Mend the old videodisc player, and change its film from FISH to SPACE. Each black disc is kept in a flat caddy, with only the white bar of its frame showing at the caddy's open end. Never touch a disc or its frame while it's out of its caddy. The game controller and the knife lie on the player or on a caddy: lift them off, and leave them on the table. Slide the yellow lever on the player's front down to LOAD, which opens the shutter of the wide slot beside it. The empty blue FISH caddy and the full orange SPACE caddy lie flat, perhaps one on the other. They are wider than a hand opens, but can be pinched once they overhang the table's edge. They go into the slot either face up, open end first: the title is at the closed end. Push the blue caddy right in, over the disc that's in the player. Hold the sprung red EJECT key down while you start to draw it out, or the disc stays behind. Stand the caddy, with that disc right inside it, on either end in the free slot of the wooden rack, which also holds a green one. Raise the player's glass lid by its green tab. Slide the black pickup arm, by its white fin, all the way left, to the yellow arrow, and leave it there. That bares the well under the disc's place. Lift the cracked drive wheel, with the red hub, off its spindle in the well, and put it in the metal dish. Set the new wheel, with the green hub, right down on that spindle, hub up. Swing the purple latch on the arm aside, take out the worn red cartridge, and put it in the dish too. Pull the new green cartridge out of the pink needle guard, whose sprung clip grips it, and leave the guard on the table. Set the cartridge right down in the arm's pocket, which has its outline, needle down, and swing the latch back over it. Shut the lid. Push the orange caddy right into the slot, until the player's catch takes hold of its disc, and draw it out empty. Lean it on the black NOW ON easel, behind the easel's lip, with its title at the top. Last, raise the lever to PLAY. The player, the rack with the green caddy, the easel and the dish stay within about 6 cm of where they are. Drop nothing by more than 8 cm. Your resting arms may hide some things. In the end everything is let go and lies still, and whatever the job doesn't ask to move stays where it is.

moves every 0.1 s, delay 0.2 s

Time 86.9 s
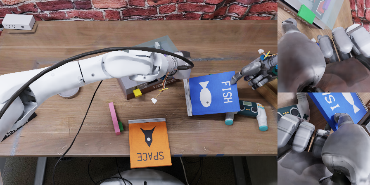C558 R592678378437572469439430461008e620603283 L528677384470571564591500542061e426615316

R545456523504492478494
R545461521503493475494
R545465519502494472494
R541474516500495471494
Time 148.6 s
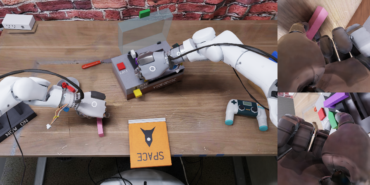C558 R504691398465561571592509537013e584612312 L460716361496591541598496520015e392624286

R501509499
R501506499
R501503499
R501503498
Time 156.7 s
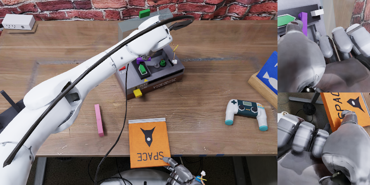C558 R522719313419513557495401516037e588648197 L507683410435574514534512593037e450621317

R499502499 L503502475
R499502499 L501501475
R499501499 L496502478
R499501499 L492502481
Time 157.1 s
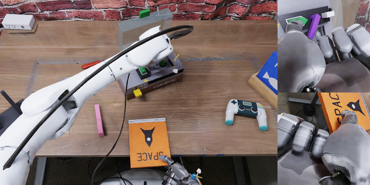C558 R521719314418513556495401516037e587650199 L507685402434574513533512594037e446625315

L491501487e482500498
L492501491e485496500
L496500496
L499500499
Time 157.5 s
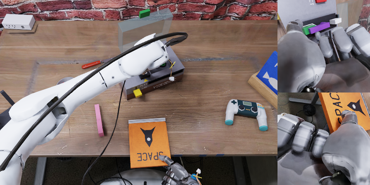C558 R520719314418513556495401516037e587650199 L504685396435575513533513593037e440627314

hold
hold
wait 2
L503492502499500500525
L507484503499500500525
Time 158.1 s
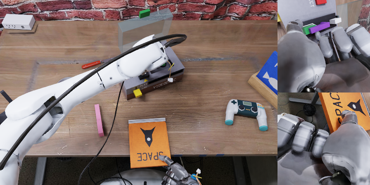C558 R520719314418513556495401516037e587650199 L503685396435575514534512593037e439626314

L510466509504506501513
L509455512508511503500
L511451519513519507500
L515452524516525509500e485468510
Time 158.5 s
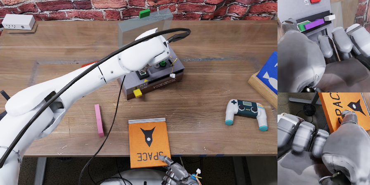C558 R520719314418513556495401516037e587650199 L506675398434572521540511591061e438621316

L514458525516528511500e483468508
L510460526517527512500
L506465529516527512500
L503466533515527512500
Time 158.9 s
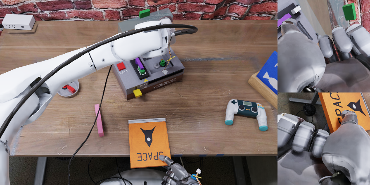C558 R520719314418513556495401516037e586650199 L511657409440554560570499571061e432610319

L497473534513521510500
L493480532510516509500
L495492517505508505500
L496497506
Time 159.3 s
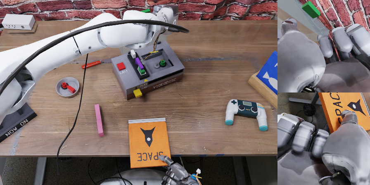C558 R520719314418513556495401516037e586650199 L513646421458533585590499544061e428602320

hold
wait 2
L497503507
L494506515
L490509521499500500500
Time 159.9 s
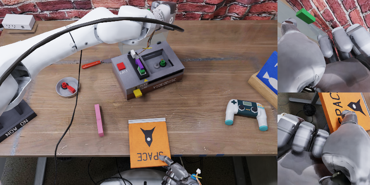C558 R520719314418513556495401516037e586650199 L512646424460531586590499543061e428600320

L489509521
L489507518
L492505515
L497502508
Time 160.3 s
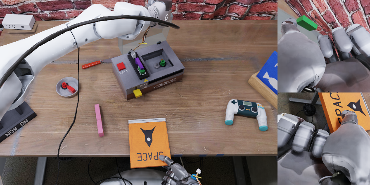C558 R520719314418513556495401516037e586650199 L508649431460532586590500543061e429600321

L499500503
hold
hold
L500499500500500500472
